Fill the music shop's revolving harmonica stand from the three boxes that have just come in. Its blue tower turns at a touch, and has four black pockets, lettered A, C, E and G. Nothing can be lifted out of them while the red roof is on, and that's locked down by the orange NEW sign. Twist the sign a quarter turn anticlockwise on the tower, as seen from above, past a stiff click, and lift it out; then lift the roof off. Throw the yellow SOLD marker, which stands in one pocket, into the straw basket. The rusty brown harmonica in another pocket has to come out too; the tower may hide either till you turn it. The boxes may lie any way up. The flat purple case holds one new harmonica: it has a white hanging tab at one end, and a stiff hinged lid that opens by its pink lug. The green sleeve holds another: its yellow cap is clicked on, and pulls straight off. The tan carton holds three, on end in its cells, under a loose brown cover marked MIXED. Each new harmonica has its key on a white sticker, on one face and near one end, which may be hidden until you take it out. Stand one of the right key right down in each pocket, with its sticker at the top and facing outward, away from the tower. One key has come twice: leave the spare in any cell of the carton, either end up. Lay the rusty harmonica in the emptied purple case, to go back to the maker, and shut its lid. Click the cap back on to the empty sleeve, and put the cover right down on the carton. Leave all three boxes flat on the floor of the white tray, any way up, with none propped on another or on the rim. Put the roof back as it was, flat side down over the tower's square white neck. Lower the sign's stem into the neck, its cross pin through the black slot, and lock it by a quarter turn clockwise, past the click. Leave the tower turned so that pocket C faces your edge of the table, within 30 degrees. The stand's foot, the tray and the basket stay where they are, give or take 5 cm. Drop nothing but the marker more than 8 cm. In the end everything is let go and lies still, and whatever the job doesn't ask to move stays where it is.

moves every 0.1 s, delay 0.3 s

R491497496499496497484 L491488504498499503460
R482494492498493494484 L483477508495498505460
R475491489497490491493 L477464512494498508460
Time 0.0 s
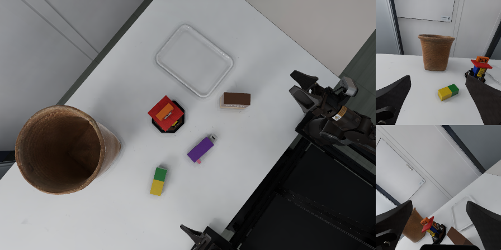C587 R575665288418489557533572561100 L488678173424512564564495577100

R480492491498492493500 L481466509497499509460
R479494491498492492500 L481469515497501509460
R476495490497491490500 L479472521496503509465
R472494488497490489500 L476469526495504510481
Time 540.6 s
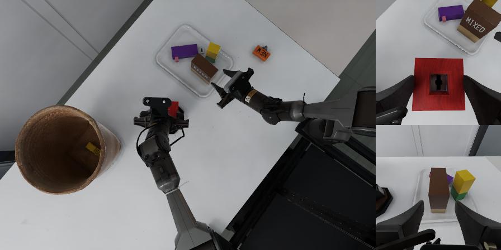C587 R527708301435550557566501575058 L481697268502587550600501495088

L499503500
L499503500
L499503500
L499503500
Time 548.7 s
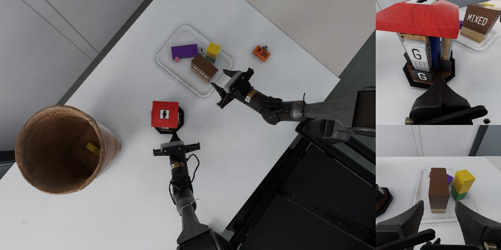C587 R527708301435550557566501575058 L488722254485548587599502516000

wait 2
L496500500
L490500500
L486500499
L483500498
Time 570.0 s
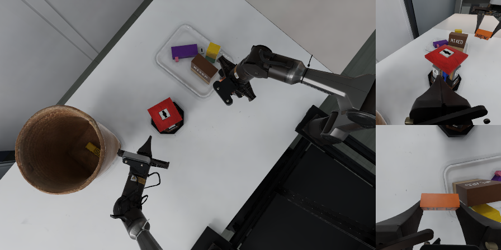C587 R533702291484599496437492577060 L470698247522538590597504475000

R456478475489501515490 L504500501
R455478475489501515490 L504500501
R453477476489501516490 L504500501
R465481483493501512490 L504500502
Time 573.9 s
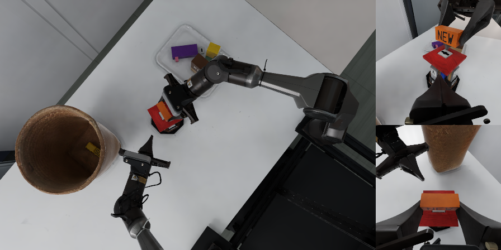C587 R482689268437568461450502586060 L471698248523537590597502475000

R497490496
R496490497
R496490497
R497490497
R497491497
R497492496
R497491496
R497491496
R497491497
R497491497
R497491496
R497491496
R497491496
R497491497
R497491497
R497492497
R498493497
R498493497
R498493497
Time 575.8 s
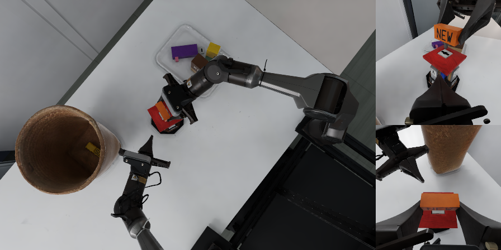C587 R482688268436567461450502586060 L471698248523537590597502475000

R498493497
R498493497
R498493497
R498494497
R499495498
R500497499
R500498500
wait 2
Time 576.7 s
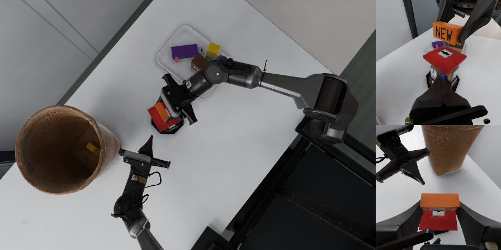C587 R481687267436566461449501586060 L471698248523537590597502475000

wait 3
R502501500
R504503500
R505505499
R505506500
R503505501
R501503501
R501502501
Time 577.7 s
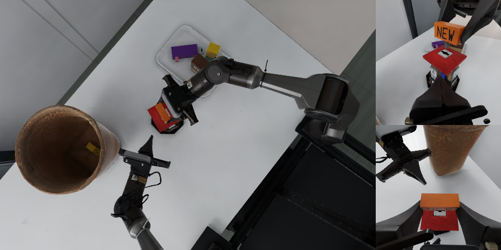C587 R482687266436565460448501585060 L471698248523537590597502475000

R501502502
R501502502
R501502501
R501502501
R501502501
R501502502
R501502502
R501502501
R501502501
R501503501
R501503501
R501502501
R501502501
R501502501
R501502501
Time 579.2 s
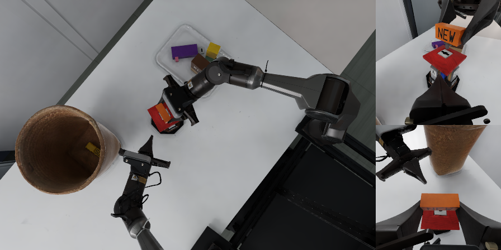C587 R482688266436565460448501585060 L471698248523537590597502475000

R502503502
R501503502
R501502501
R501501502
R501502502
R501502502
R500501502
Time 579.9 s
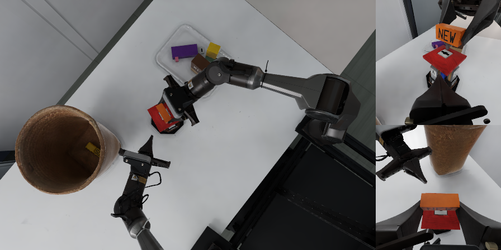C587 R482688266436566460448501585060 L471698248523537590597502475000

R500501502
R500501502
R500501502
R500501502
R500501502
R500501502
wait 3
R501503501
R500506501
R500507501
R500508501
R500509501
R500510501
R500512502
R499513502
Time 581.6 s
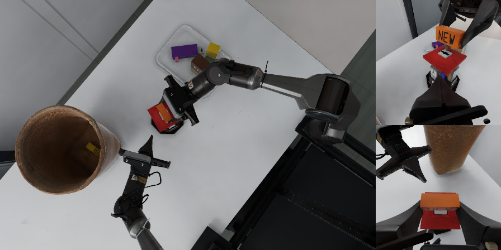C587 R482689267435565461449500586060 L471698248523537590597502475000

R499515501
R499516501
R499515501
R499512500
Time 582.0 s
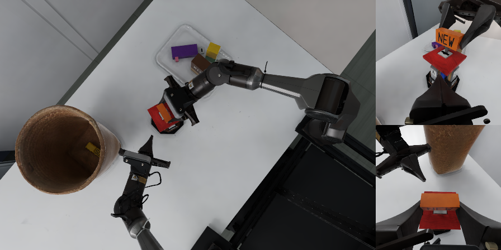C587 R482691267435565461449500586060 L471698248523537590597502475000

R500511500
R501509500
R501508499
R501508499
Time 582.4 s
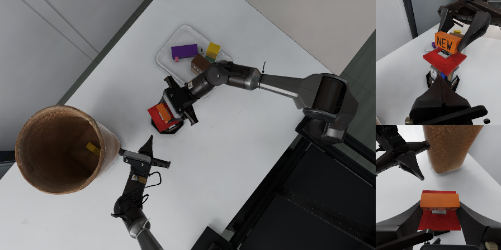C587 R482693267434565461449500586060 L471698248523537590597502475000

R501508499
R501507499
R501507499
R501507499
R501507499
R501507499
R501507499
R501505499
R501503499
R501503499
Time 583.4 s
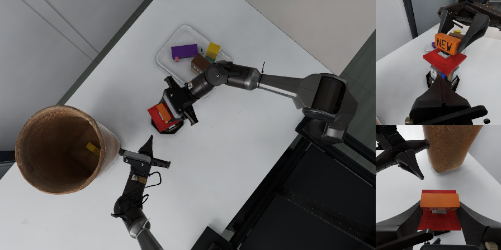C587 R482694267435565461449500586060 L471698248523537590597502475000

R501503499
R501502499
R501502499
R501502499
R501502499
R501502499
R501502499
R501502499
R501502499
R501502500 L501503506
L503506513
L503508518
L502510520
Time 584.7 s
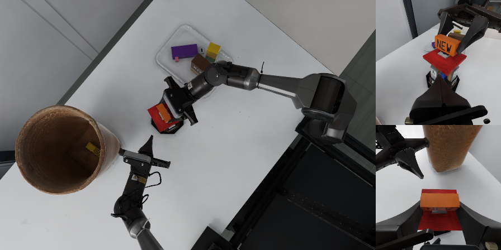C587 R482694267435565461449500586060 L471698248523537590597502474000

L502509516
L503507512
R500501500500506500490 L503504506
R500501500500511500490 L504503502
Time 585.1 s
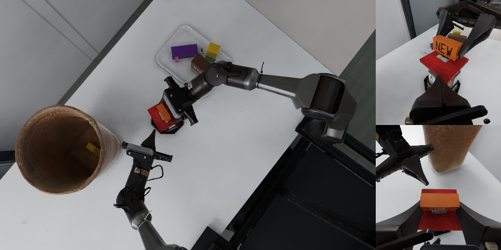C587 R482694267435565461449500586060 L473700254525536590596501473000

R501500499499515499490 L507503500
R501496499499517500490 L509503498
R501495499499519500490 L512503497
R501495499500520500490 L513503496
